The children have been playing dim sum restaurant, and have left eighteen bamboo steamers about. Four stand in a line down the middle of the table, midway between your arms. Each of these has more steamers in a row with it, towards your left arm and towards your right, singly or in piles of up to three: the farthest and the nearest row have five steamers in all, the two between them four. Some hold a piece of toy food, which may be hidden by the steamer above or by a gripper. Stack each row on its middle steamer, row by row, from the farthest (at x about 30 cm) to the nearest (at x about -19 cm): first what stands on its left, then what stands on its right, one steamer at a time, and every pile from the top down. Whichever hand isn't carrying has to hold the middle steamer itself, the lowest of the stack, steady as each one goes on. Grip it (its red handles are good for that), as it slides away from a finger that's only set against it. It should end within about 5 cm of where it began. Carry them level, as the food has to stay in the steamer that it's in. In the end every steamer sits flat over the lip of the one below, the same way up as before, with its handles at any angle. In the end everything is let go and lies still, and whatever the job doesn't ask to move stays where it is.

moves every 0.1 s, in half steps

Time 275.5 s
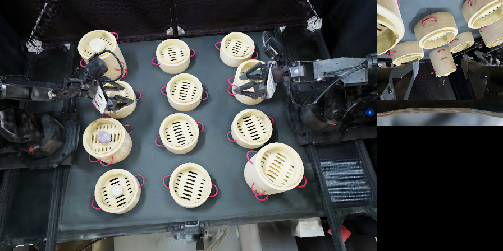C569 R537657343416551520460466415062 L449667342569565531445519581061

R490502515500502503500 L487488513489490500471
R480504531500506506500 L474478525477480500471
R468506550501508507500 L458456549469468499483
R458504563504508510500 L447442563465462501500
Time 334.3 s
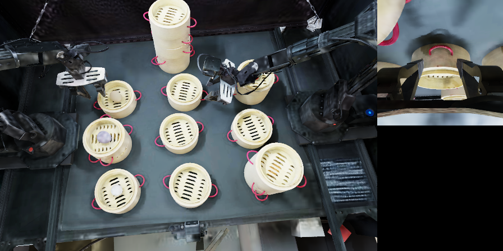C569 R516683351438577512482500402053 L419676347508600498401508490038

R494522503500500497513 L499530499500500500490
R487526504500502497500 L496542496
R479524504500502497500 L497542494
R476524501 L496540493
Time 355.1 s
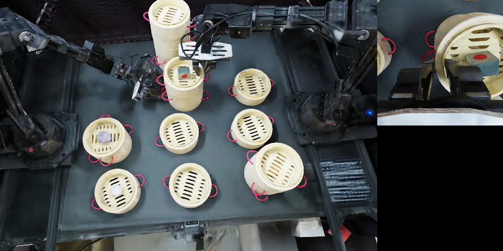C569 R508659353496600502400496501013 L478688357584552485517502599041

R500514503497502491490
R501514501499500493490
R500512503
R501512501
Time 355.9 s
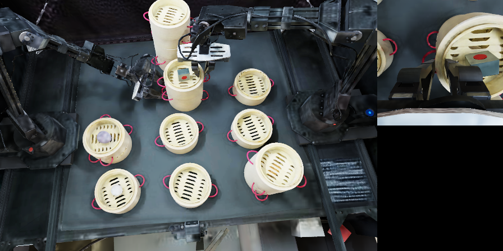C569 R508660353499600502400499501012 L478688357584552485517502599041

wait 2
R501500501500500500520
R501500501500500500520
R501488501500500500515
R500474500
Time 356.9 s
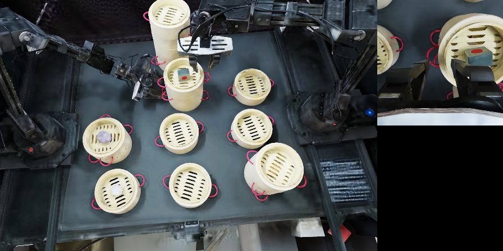C569 R510652354501600501400501501031 L478688357584552485517502599041

R578474508494498500500
R602496507493498498500
R619512508494500500500
R629526507493500501500
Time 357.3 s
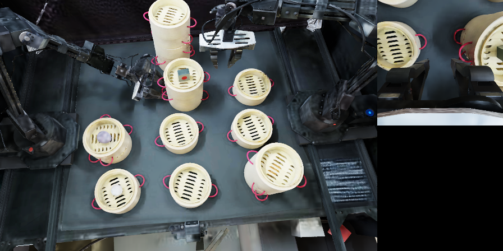C569 R527652356501600498400501499031 L478688357584552485517502599041

R636540505497500503500
R639550505499502504500
R634560504501504504500
R630564502503504506500
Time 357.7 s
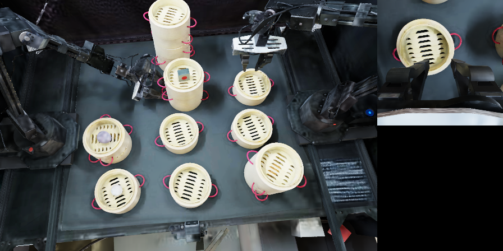C569 R551660357498600498400498500031 L478688357584552485517502599041

R617570501504504504500
R605572499506504503500
R581572497504502499500
R562570495
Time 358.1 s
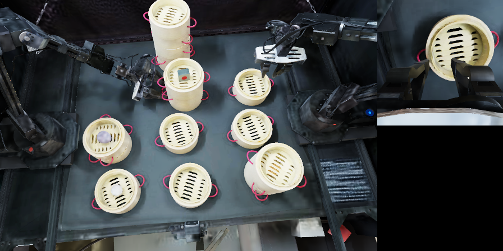C569 R567671358496600502400496501031 L478688357584552485517502599041

R537548492
R519526493
R510512493
R507510493
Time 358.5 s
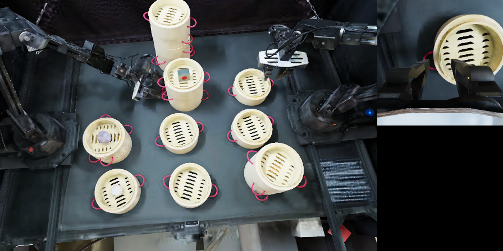C569 R569674358496600503400496502031 L478688357584552485517502599041

R507510493
R507510493
R506506494
R503504497
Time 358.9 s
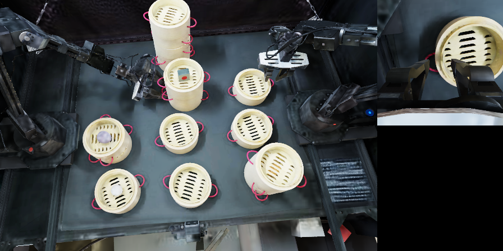C569 R570675358497600502400497501031 L478688357584552485517502599041

R503504497
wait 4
R500518500
R500536500500500497500
R499544501
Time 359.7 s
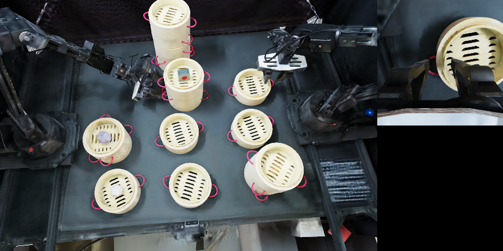C569 R571679358498600502400498501031 L478688357584552485517502599041

R499544501
R497528500
R500514497
R500504497
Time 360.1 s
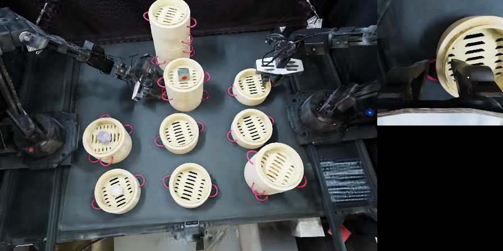C569 R571684358498600502400498502031 L478688357584552485517502599041

hold
hold
hold
R500500497500500500469
R500500497500500500469
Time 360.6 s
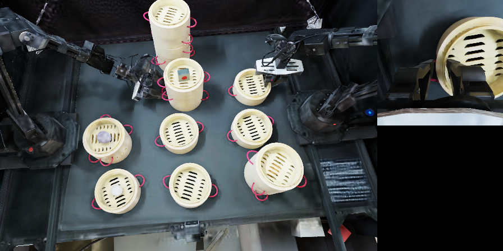C569 R571684358498600502400498502015 L478688357584552485517502599041

R499500499500500500483
R497498500500500500488
R499498501500500500488
R499496499500500500488
R499488501
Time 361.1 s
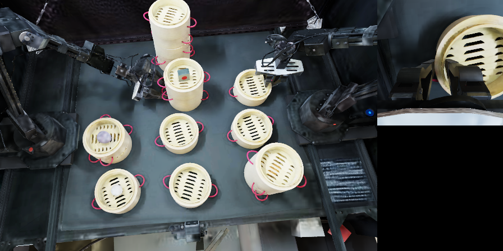C569 R571684357499600501400499502013 L478688357584552485517502599041

R499478501
R482450504503498503490
R462426506
R442402503501496504490
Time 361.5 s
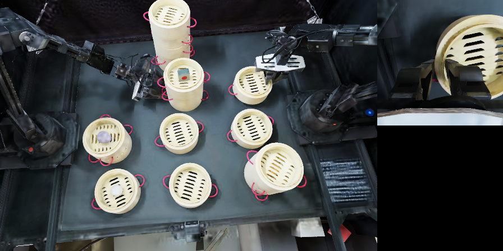C569 R568676357499600501400499501013 L478688357584552485517502599041

R432386502503496503490
R419374497
R411368494
R400376494
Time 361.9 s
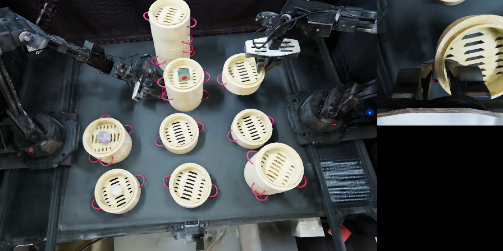C569 R555656355499600501400499500013 L478688357584552485517502599041

R391384494
R384404492
R377420491
R374448491501502504490
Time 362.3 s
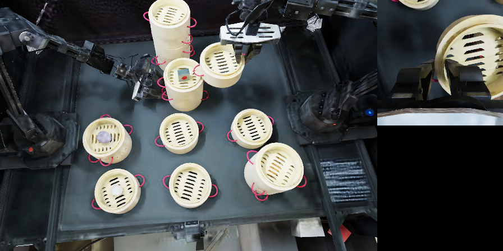C569 R534642353500600501400500500013 L478688357584552485517502599041

R374468494
R387494495503502506490
R398508498503502509490
R426518504504502513490
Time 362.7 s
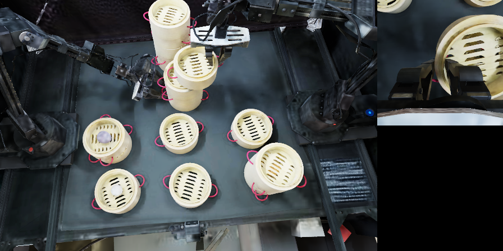C569 R516643351499600501400499501013 L478688357584552485517502599041

R448520509504502518490
R470508509504502516490
R489498505503500509490
R499494504
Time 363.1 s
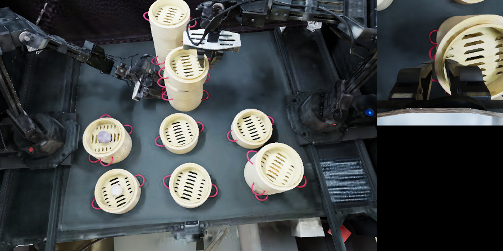C569 R511646352492600503400492501013 L478688357584552485517502599041

R500492503
R500492503
R499490504
R500492503
R500492503
R500490503
R499492501
R499492501
R499492501
R499494501
hold
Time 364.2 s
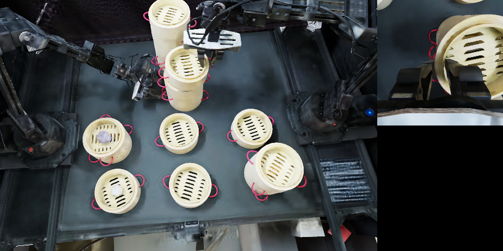C569 R511646352492600503400492501013 L478688357584552485517502599041

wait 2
R496500504
R494504506500502500490
R494510506500502497490
R494514503
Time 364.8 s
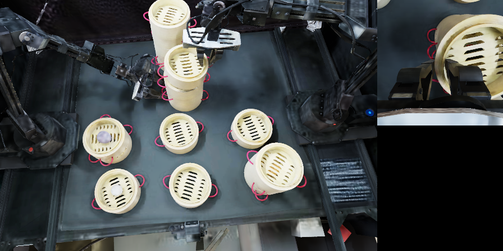C569 R510645352491600503400491501013 L478688357584552485517502599041

R494518503
R493522504499502493490
R491522503497502491490
R493522504497502491490
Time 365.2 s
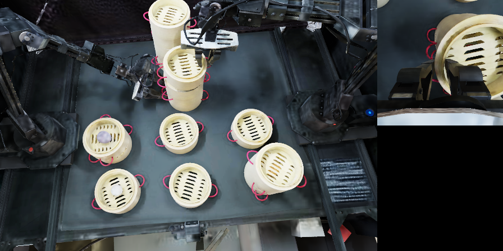C569 R509646353493600503400493501013 L478688357584552485517502599041

R493520501496502490490
R493518501497502489490
R494516503497502489490
R494518500497502489490
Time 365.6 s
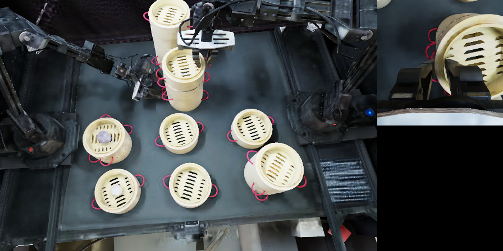C569 R508647353497600502400497501013 L478688357584552485517502599041

R496514499497502491490
R497512500497502494490
R499512499
R499514499
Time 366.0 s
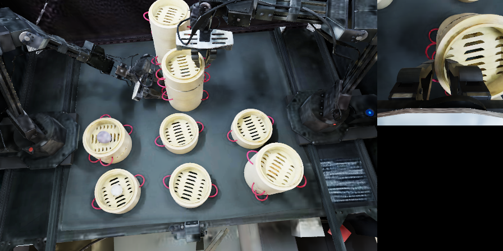C569 R508647353499600502400499501013 L478688357584552485517502599041

R499514499
R500510500
R501506499
hold
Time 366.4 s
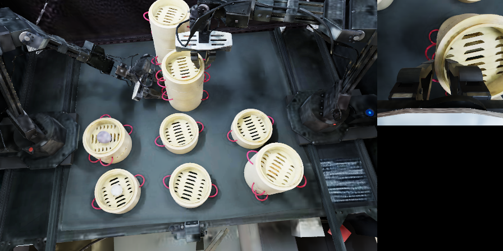C569 R508649353500600501400500501013 L478688357584552485517502599041

hold
R500502500500500500520
R500498500500500500520
R500500500500500500515
hold
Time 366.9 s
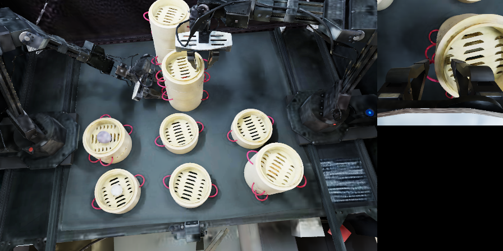C569 R508649353500600501400500502031 L478688357584552485517502599041

hold
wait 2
R500488500500500500506 L499500501500500500514
R500474500501500499506 L499498501500500500510
R500454500 L489492503500500500508
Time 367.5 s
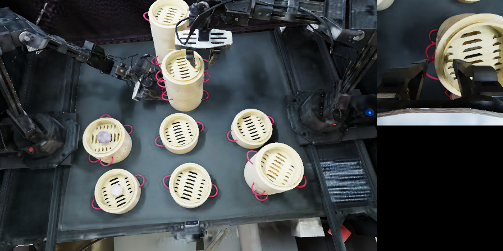C569 R508646353500600501400500502037 L478688356584552484517502598051

R501442501 L480484505
R506454492508492503500 L459480506507490513500
R512470483517484506500 L438484507512478527500
R516488468528468512500 L428478500516464534500
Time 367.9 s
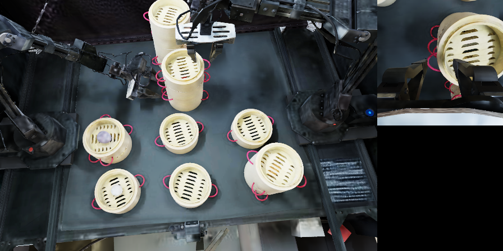C569 R509640352499600507400499497037 L471685357580560493509499600051

R523506458535458513500 L427474490516454537500
R525524451542444518500 L428466472514448531500
R526538450544434519500 L427462465512444527500
R521550449546420522500 L424456456512446519500
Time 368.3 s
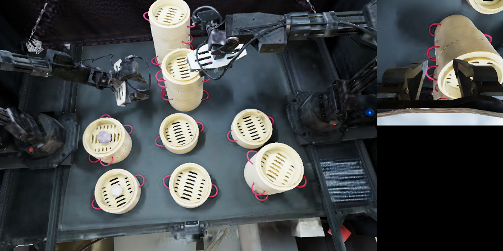C569 R513644345485596526405494469037 L462679353567572518483491598051

R518558449546414522500 L422454451515452513500
R514568448542406521500 L419454442503446503500
R511572448541402519500 L422452439490440493500
R504576452536402518500 L419458434469432485500
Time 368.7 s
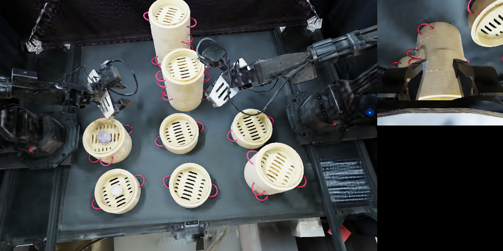C569 R516658336452582532443499418037 L448667341556572541448492585051

R498578452532402513500 L418464426452426482500
R494578453522408512500 L414474419438424490500
R492578455515414510500 L415480412428426497500
R494578465503432511500 L421486409426430507500
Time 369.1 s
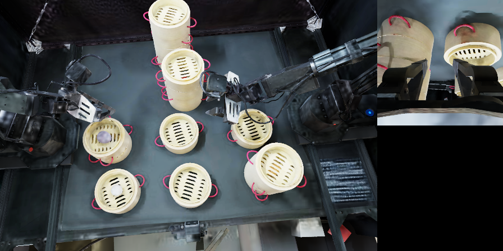C569 R515670329432573510495509401037 L434661326544583534416525548051

R494576467491444514500 L425490405426434516500
R495568469484452515500 L431504408433442529500
R495560472483456517500 L436514414441448537500
R499550476486464514500 L446524430453456540500
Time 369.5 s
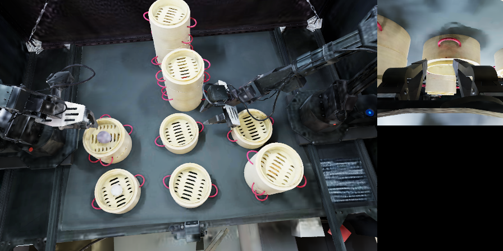C569 R512680324425564484524503403037 L422661310523597509403523505051

R502542479486470511500 L454528441464464540500
R506530486491482506500 L472520468480478528500
R509518494496492501500 L487512490494490517500
R510512499 L497506503500494508500
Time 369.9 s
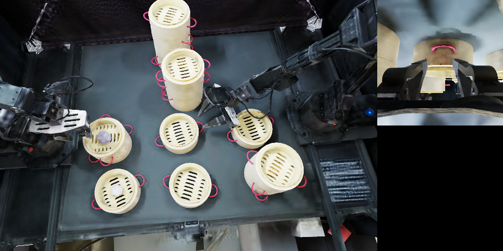C569 R511683323424559473534501406037 L418664304511599498401511492051

R510510499 L498504507501496507500
R510512499 L498504507501496507500
R510512499 L498504507503496506500
R510510499 L499502504
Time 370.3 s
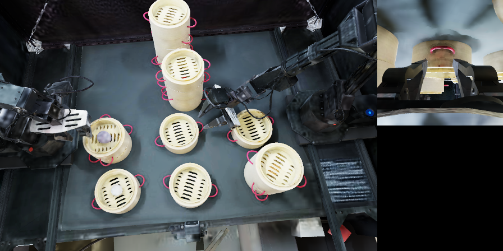C569 R511684322425560473535501406037 L418664304509600498401509490051

R506504500 L500502503
R503502500
hold
hold
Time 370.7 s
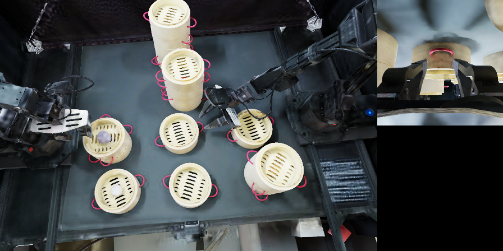C569 R512684322425560473534500406037 L418664305508600499401508490051

hold
hold
R497504500500500500524 L500508500500502500482
R493508498499500499524 L501516501501502501482
R487516496499500499513 L499530501501502501489
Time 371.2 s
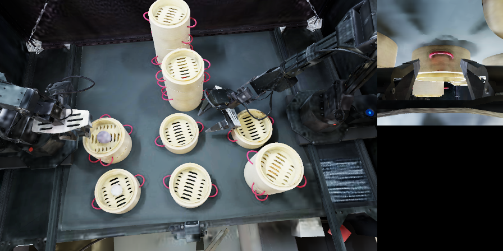C569 R512686322426561473534499406060 L419665305508600499401508490034

R477520494 L494542500
R470518490 L492544500
R466516485 L493542501
R475506485 L492528500
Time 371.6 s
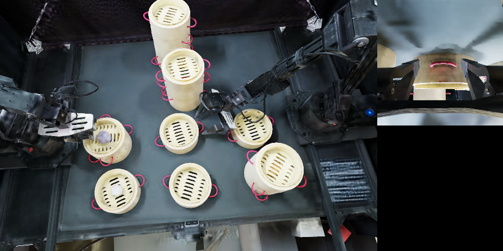C569 R509690322426562473533499406060 L419671305509600499401508490033

R482498490 L492516500
R487492493 L492510500
R490492493 L492508500
R490492493 L492508500
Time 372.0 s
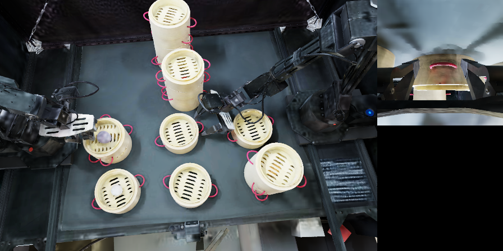C569 R508691321426561473533499406060 L419672305508600499401508490033

R490492493 L494504500
R492494494 L496504499
R496498496
hold
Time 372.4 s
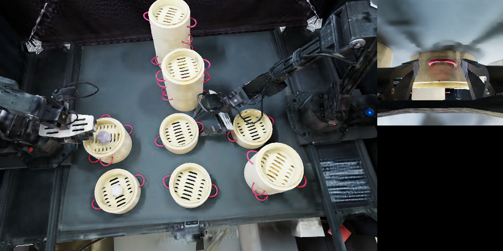C569 R507690321425561473534499406060 L418672305507600500401507491033

hold
hold
hold
R500500500500500500460 L500500500499500501468
R500500500500500500460 L500500500500500500468
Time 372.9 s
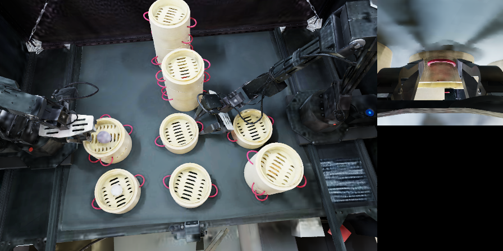C569 R507690321425561472534499406044 L418673305507600499401507491015

R500500500500500500460 L501500501500500500482
R500500500500500500460 L501498501500500500489
R500500500500500500460 L501498501500500500489
R500500500500500500460 L500498500500500500489
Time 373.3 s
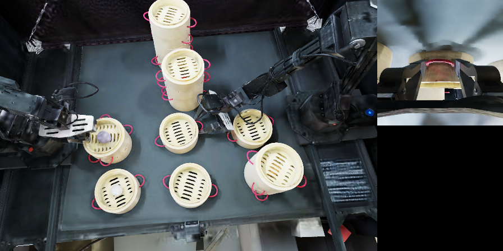C569 R507690321425561472534499406041 L418673305507600499401507490012

L500490500
L501484501
L503466500
L506450500
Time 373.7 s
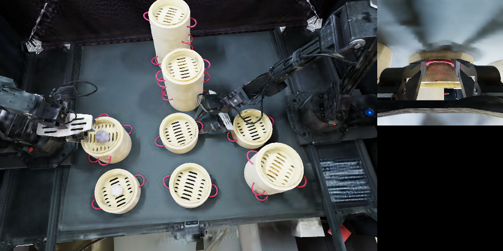C569 R507690321425561472534499406041 L417670305506600500401506491012

L532448502500494497490
L564450505499490496490
L599460510500486497490
L621466513500484497490
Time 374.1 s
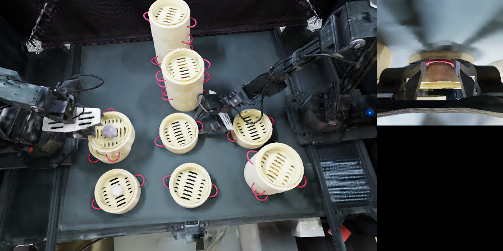C569 R507690321425561472534499406041 L425664306506600500401506487012

L640476515499484496490
L651484518499484496490
L652496520499484496490
L650504520499486496490
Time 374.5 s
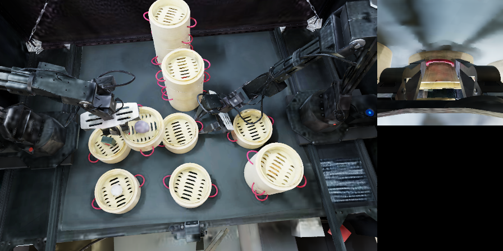C569 R507690321425561472534499406041 L453663308504600500403504478012

L633510516500490492490
L620514515499490487490
L586516511500494483490
L561518508500496480490
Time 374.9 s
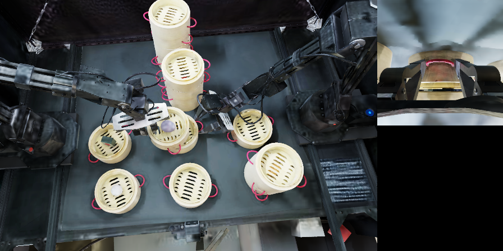C569 R507690321425561472534499406041 L469669310507600500404507475012

L534506506500496486490
L517494506500496492490
L507488504500498494490
L504486504
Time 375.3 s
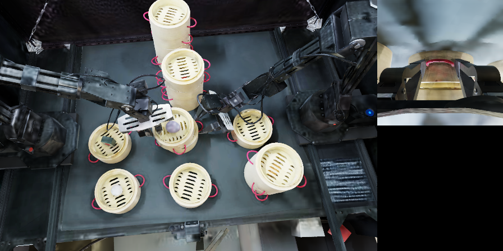C569 R507690321425561472534499406041 L473671310512599501404511474012

L504486504
L504488504
L504488504
L503488503
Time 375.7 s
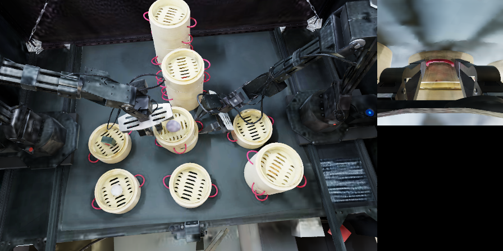C569 R507690321425561472534499406041 L473671311512599501404512474012

L501488501
L501494501
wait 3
L504502504
L506504509
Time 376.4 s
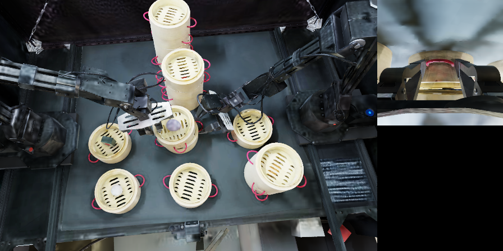C569 R507690321425561472534499406041 L473670311514599501405513473012

L508508506500498503490
L510512502
L510516499500500506490
L510518499498502507490
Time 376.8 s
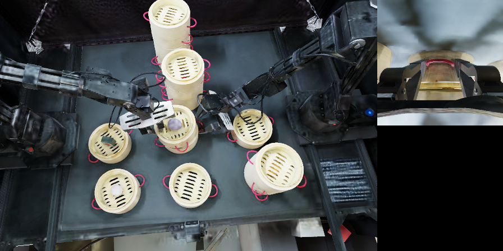C569 R507690321425561472534499406041 L474670312513599501405513473012

L511516500500500508490
L511516500498500510490
L510512499500500511490
L506512497500500511490
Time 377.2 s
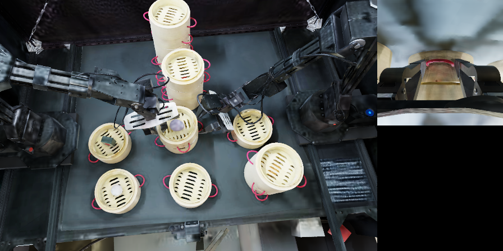C569 R507690321425561472534499406041 L476672312508600501404508472012

L504510499500502508490
L501508499
L503506497
L501506499
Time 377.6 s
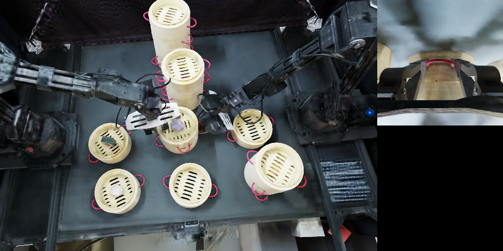C569 R507690321425561472534499406041 L476672312506600501404506472012

L501508499
L501506499
hold
hold
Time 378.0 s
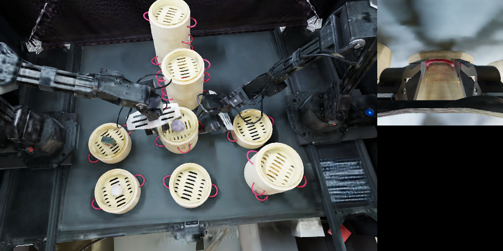C569 R507690321425561472534499406041 L476673312505600501404505473012

L499504499
hold
L499502499500500500521
L499500499500500500521
L499486499500500500516
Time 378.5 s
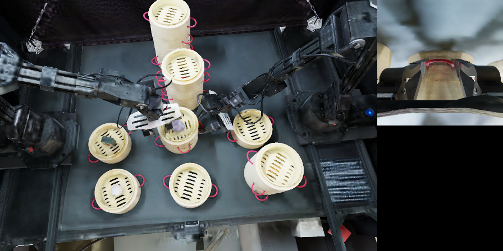C569 R507690321425561472534499406041 L476673312504600500404504473031

L499474499
L500452500
L501434499
L475432494
